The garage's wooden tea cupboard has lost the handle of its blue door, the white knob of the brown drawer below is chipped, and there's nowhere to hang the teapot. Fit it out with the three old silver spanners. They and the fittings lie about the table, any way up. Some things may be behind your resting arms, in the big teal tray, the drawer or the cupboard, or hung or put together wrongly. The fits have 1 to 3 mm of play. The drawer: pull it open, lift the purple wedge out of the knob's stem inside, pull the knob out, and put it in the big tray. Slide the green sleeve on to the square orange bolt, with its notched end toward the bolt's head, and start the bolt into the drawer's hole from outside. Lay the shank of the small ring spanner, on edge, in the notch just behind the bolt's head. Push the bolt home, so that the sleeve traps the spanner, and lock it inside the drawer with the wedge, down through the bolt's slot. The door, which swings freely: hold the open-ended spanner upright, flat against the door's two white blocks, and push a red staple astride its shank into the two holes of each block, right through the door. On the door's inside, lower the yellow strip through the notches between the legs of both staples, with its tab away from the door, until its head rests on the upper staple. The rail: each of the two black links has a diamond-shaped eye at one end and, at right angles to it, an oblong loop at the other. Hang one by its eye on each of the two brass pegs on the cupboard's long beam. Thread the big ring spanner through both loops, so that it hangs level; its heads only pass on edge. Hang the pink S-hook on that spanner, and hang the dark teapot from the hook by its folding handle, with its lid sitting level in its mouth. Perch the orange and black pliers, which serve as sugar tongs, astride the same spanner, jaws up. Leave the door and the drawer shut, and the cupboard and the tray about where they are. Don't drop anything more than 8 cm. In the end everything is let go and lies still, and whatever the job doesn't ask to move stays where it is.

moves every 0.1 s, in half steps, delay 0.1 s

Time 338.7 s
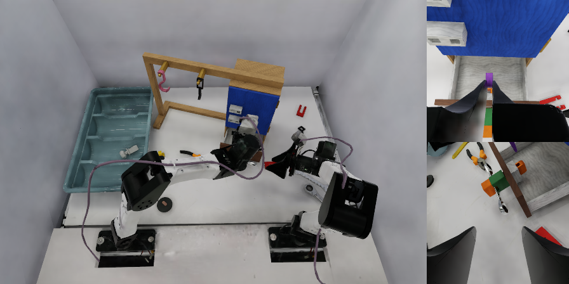C558 R554712357413524544550539577059 L530698379524531592597497476008

L498514498496504504492
L498512496496504504492
L500506496
L498506496
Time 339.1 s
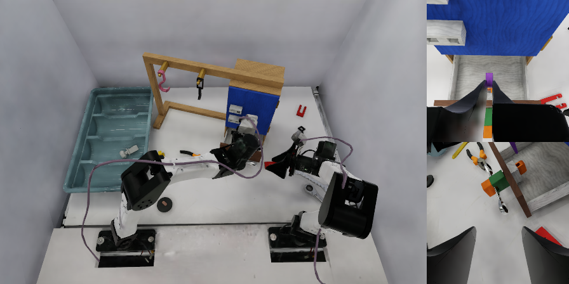C558 R554712357413524544550539577059 L530699379525532591597497475008

L498506496
L496506498
L496506498
L496506498
L496506498
L496506496
L496504496
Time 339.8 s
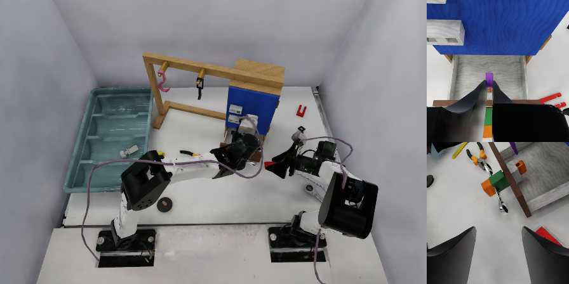C558 R554712357413524544550539577059 L530699379525532591597497474008

L496504498
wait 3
L498506500
L498512500
L498512500
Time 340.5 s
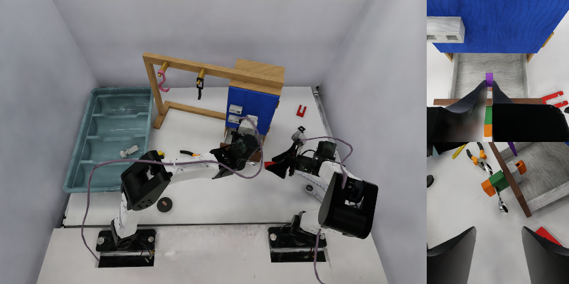C558 R554712357413524544550539577059 L529700378525533591596498474008

L500512502
L502512504
L502510506
L504512506
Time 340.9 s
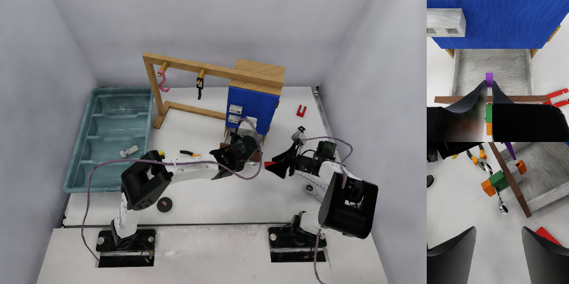C558 R554712357413524544550539577059 L528702378525535591597500474008

L504512506
L506506506504500496492
L506502506504500496492
L508496506504498496492
